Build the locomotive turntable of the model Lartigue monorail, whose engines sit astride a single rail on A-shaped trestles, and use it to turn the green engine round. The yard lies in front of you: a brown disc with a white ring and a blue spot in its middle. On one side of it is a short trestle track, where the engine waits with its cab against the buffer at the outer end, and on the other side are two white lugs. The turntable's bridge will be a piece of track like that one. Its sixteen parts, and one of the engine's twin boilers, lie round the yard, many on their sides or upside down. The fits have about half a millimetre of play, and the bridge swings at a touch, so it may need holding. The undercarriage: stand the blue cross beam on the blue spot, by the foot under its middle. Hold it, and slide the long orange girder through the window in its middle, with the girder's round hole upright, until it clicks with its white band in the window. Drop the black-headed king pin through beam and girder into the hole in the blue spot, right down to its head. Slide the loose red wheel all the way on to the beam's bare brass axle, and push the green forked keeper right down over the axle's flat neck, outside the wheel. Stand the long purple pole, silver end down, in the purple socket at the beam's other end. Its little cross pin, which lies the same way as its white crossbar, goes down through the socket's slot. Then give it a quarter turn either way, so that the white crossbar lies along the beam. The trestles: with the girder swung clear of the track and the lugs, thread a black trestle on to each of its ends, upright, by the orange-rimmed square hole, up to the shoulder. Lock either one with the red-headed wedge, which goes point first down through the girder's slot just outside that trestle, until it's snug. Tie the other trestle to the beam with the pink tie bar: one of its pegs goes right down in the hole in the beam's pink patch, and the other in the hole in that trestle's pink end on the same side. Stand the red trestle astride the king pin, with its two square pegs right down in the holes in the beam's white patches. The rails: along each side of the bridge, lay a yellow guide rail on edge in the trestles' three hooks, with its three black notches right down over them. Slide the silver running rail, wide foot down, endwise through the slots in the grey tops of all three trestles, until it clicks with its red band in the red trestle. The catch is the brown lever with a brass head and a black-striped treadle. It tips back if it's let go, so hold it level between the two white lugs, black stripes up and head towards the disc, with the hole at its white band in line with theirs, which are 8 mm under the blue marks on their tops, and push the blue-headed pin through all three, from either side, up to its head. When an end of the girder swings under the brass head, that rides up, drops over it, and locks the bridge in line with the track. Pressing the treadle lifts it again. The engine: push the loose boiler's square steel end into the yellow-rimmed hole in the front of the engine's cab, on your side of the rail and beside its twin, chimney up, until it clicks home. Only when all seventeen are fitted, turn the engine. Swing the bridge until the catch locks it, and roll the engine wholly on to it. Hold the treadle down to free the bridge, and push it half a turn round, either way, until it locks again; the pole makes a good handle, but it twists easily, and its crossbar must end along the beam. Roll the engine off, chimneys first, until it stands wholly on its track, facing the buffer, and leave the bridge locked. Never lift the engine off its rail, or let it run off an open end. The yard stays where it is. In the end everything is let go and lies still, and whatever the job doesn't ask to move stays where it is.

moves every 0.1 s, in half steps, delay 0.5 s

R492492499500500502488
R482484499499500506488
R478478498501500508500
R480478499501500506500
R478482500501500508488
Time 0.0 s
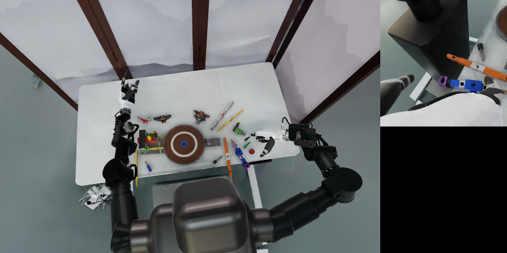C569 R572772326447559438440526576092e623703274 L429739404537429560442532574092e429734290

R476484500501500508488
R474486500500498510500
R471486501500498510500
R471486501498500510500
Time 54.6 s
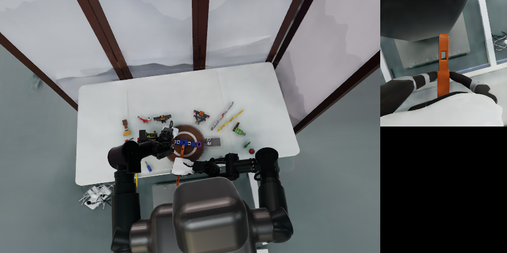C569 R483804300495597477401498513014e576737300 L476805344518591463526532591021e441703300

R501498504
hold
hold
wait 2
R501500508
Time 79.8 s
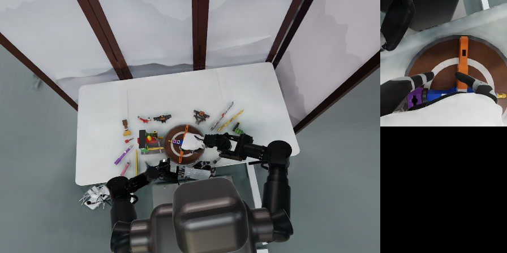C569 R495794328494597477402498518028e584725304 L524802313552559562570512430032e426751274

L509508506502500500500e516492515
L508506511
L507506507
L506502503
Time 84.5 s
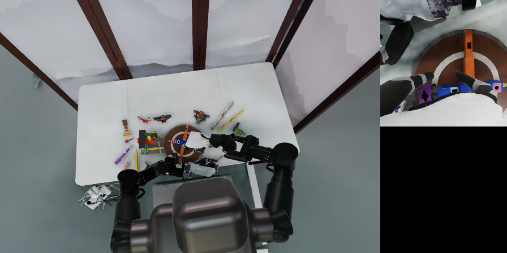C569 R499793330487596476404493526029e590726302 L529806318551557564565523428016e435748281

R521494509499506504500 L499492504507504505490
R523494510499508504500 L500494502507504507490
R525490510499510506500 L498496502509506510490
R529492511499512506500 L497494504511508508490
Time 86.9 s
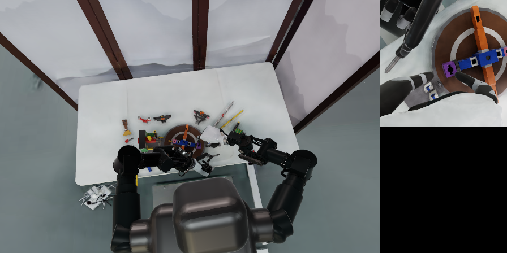C569 R514787336472594478412484544029e603724294 L522797323557537573492591460016e439717298

L489488506528520517490e521466506
L493486507530522517490
L489488508528520517490
L489488506526520516490
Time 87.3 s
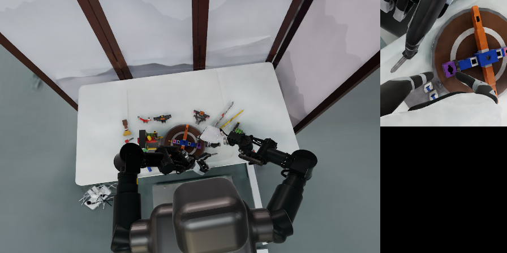C569 R514787336472594478412484544029e603724294 L520795324562531572475595481016e442712300

L487488508528520515490
L487490508528522515490
L487492506526522514490
L487490506526522514490
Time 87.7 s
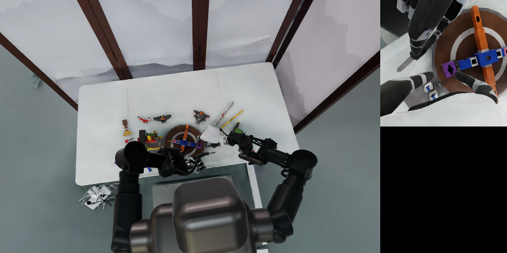C569 R514787336472594478412484544029e603724294 L517793326569525568462592505016e445706300

L487490506526522514490
L487490508526522514490
L487490508526522514490
L487490508526522514490
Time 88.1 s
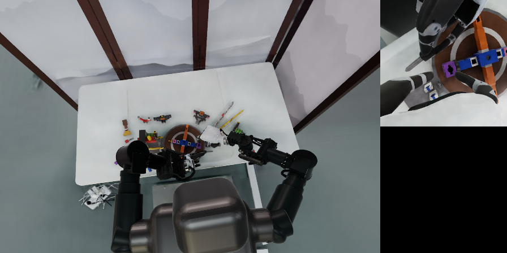C569 R514787336472594478412484544029e603724294 L514791328577520561455584530016e447703301

L487490506526524514490
L487490506524524514490
L485490508524524514490
L484490510524524514490e480504501
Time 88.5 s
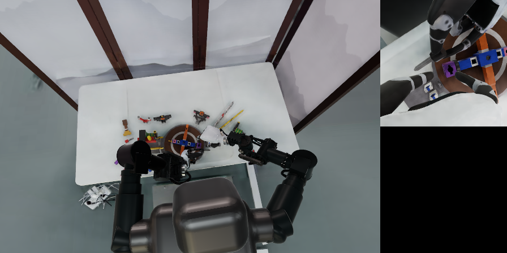C569 R514787336472594478412484544029e603724294 L511789330584517551453571553016e449700300

L485492508524524514490e474506500
L478496509522522514490
L481496507520524513490
L482492511522526514490
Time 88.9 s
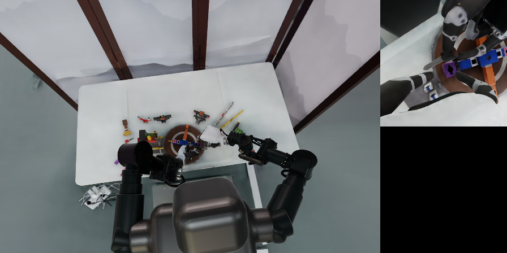C569 R514787336472594478412484544029e603724294 L508787331590518539457554573016e450698300

L482490513522524514490
L481490515522524514490e474496498
L482490513522526516490e474494498
L475494514520524515490
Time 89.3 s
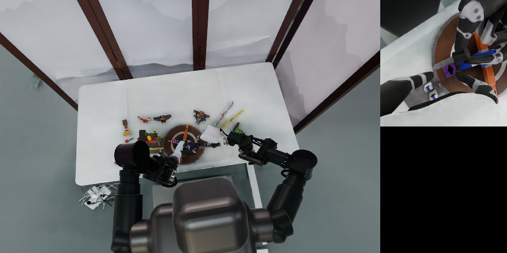C569 R514787336472594478412484544029e603724294 L505786333594522525468535588016e447698300

L478494513518526515490
L484490514518528515490
L488488512518528515490e478490496
L488488512518528515490e470494495
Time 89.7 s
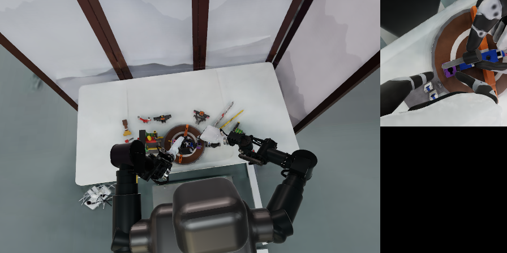C569 R514787336472594478412484544029e603724294 L502784335595529509485517597016e445697300

L475494516516524515490
L480496513516526515490
L488492512516530515490
L490492511514530516490e487488496
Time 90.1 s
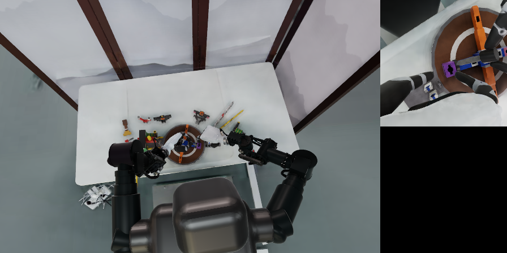C569 R514787336472594478412484544029e603724294 L498783336591540494505504600016e444694299

L490492511513530518490e481488495
L481494515513526518490
L484496514513528520490
L490496509511530520490
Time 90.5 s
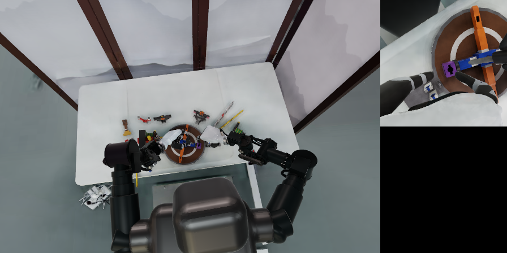C569 R514787336472594478412484544029e603724294 L495782338584552482525494597016e441692299

L492496509511530520490e492494497
L495498507509530520490e484496497
L486500512507526519490
L490504509507526521490
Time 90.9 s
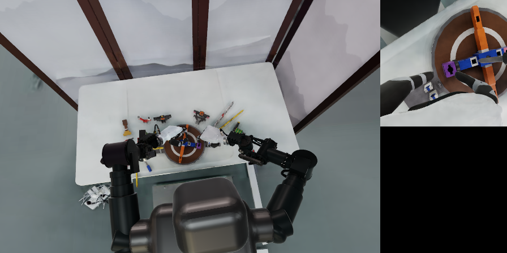C569 R514787336472594478412484544029e603724294 L492781340570565470547490588016e440689298

L499502506506516513490
L502502502502514511490e486504500
L496506499502516514490e482506499
L491506507504514515490
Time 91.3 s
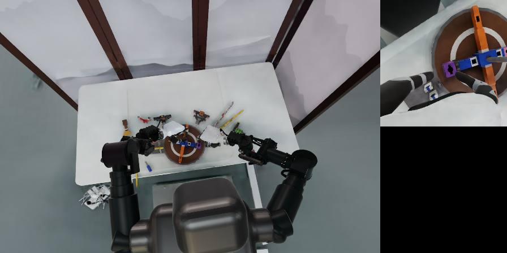C569 R514787336472594478412484544029e603724294 L490781341551577461567494574016e441688298

L496506501501510508490
L502506500501506504490
L498508500e480512501
L498510498499504504490e474516500
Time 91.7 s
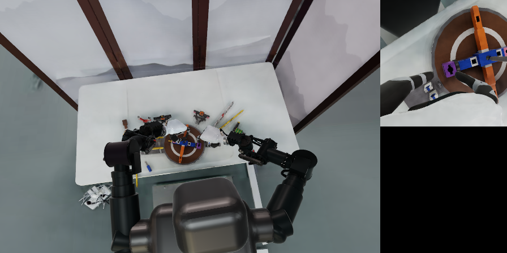C569 R514787336472594478412484544029e603724294 L490782342535583457578500563016e443687298

L492512501499502504490
L496510499
L500510498499504504490
L498512500499504504490
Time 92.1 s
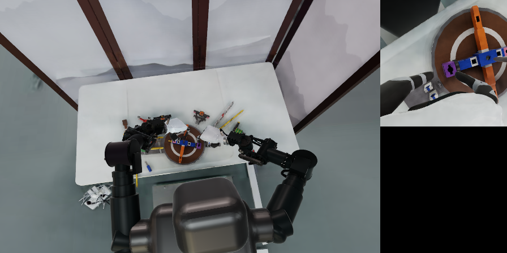C569 R514787336472594478412484544029e603724294 L489783342527586456582503558016e443688298

L500508498e482514501
L499506496e480510499
L494504501
L496504499
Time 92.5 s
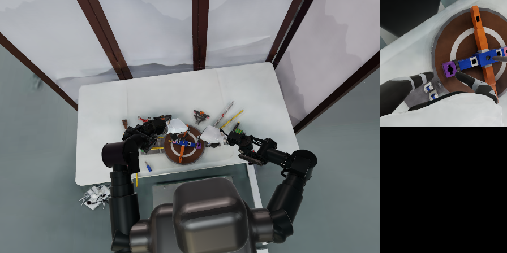C569 R514787336472594478412484544029e603724294 L489784343524586456583505556016e440690298

hold
hold
hold
hold
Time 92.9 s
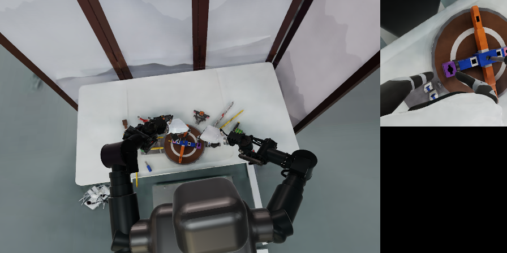C569 R514787336472594478412484544029e603724294 L489785343522587456584506555016e439691298

hold
L498504498502500500490
L499510496506500499490
L497514495
L496512497
L498510500
L500510502e488516500
L500512500e486518500
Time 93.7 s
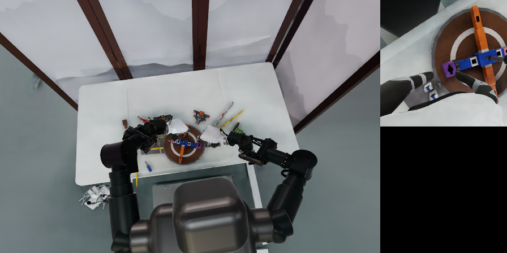C569 R514787336472594478412484544029e603724294 L489786342523587457583505555016e439692298

L496512501
L498508500
hold
hold
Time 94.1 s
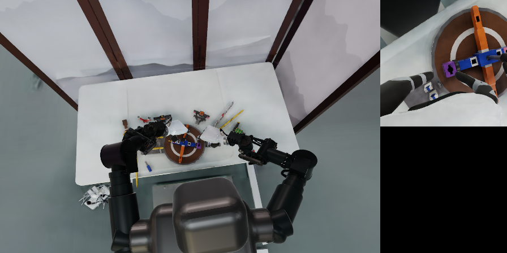C569 R514787336472594478412484544029e603724294 L489788342523588458583505555016e438693299

hold
hold
L500508500
L500514500
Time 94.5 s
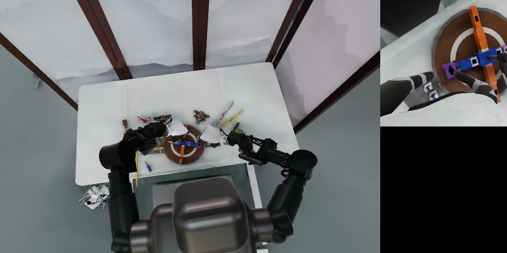C569 R514787336472594478412484544029e603724294 L488790342523588458583505555016e436695299

L500516500
L498516500
L498516498
L500510498e488516498
L500508498500500498490e486516498
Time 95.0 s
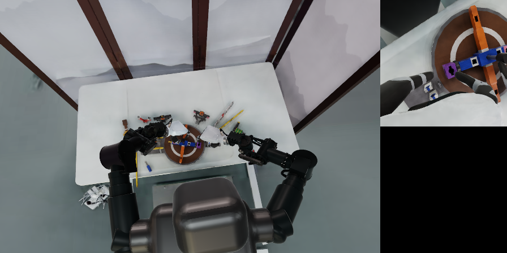C569 R514787336472594478412484544029e603724294 L488791342523588458583505555016e437696299

L496510501
L496508501
hold
hold
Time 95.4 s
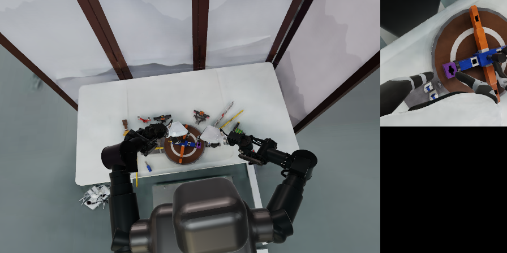C569 R514787336472594478412484544029e603724294 L488794342523588458583505555016e437699299

hold
hold
L502500502
L501500504
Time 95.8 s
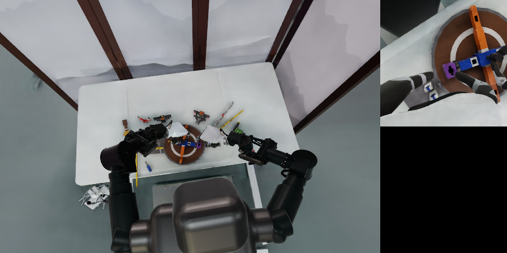C569 R514787336472594478412484544029e603724294 L488795342524588458583504555016e435701299

L502500502
L502498502
hold
hold
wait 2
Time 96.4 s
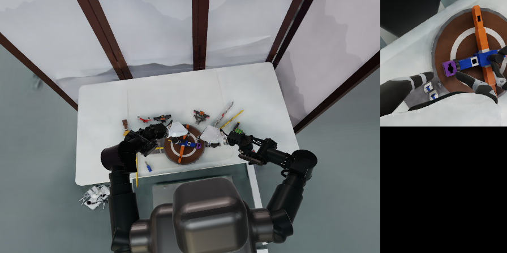C569 R514787336472594478412484544029e603724294 L488795343524588458583504555016e436701299

hold
L502500500
L504500501
hold
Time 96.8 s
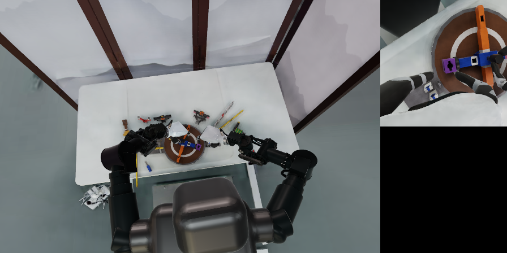C569 R514787336472594478412484544029e603724294 L488795343524588458583504555016e436701299

hold
L500504498
L500508498
L500512498
L500512500
L500508500
Le492508499
Le490506498
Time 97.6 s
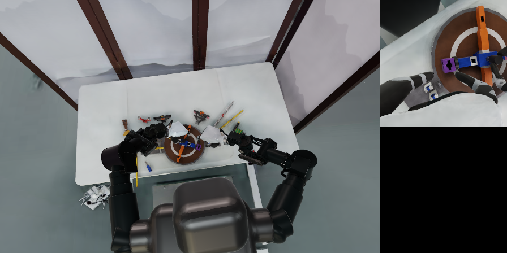C569 R514787336472594478412484544029e603724294 L489795343524588458583504555016e436701299

hold
hold
hold
L498504498
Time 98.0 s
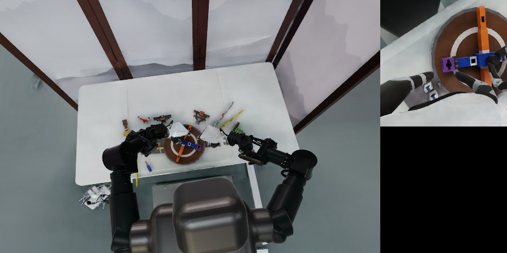C569 R514787336472594478412484544029e603724294 L489797343524588458583504555016e436703299

L498508498
L498510498
L500510498
L500506500
hold
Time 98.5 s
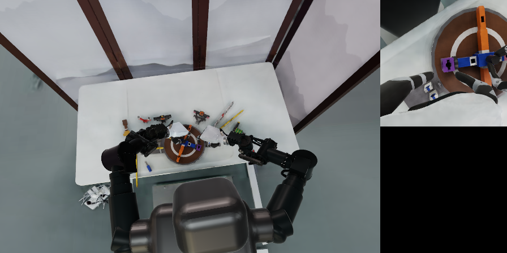C569 R514787336472594478412484544029e603724294 L489797343524588458583504555016e435704299

hold
hold
hold
hold
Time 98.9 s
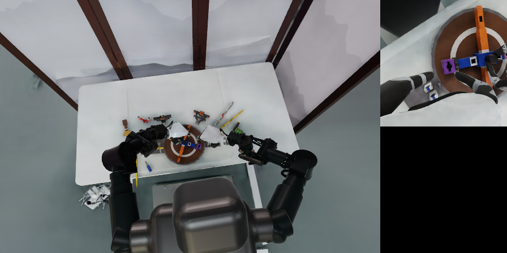C569 R514787336472594478412484544029e603724294 L489798343524588458583503555016e435705299

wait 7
R509496508 L500502498500500500514
R518492515 L500502498500500500508
R525490520 L500500500500500500505
R521490518500502500500
R519490519 L500498500500500500515
R521490520 L500496498500500500515
R523488522 L500496498500500500508
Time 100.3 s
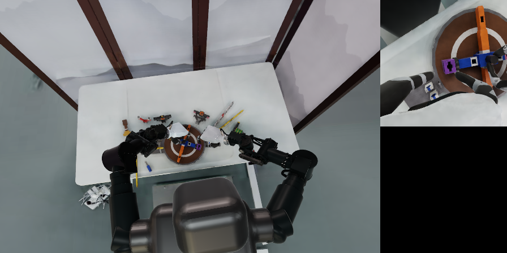C569 R515787336472593478412484544029e603724294 L489798343524588458583503555017e435705299

R523488522502502500500 L500494502
R523486522 L500494502e488502498
R517490517 L500494502e487502496
R508494511 L494488501
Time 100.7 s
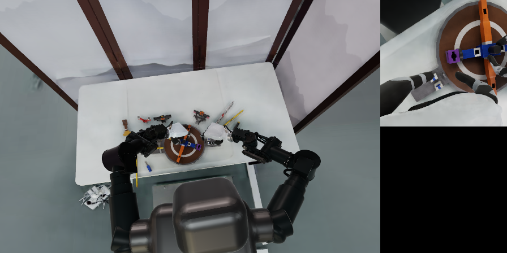C569 R519786339472593477412484544029e605722294 L489798343524588458583503555026e435705299

R501496504 L496478501
R500496502 L499470508502498500496
R500496502 L502468511502496498500
R500496502 L502468511502494498500
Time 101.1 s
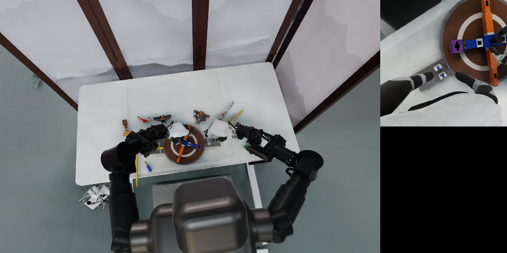C569 R523784343472593478412484545029e606720293 L489797343524588459583503555029e434704299

R500496502 L500474510
L499476516502490498500
L496478522502484498500
L496478524504484499500
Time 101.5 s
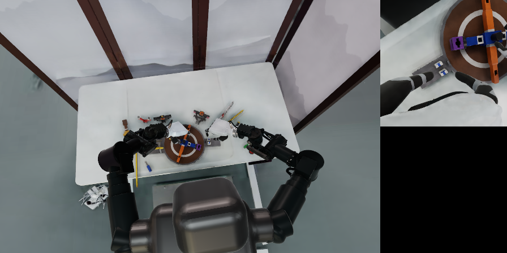C569 R524784344472593478412484545029e606720293 L489794343525588459583503556029e433702298

L496478524505484497500
L497484516502488498500
L491488517502488498500
L488488522502486498500
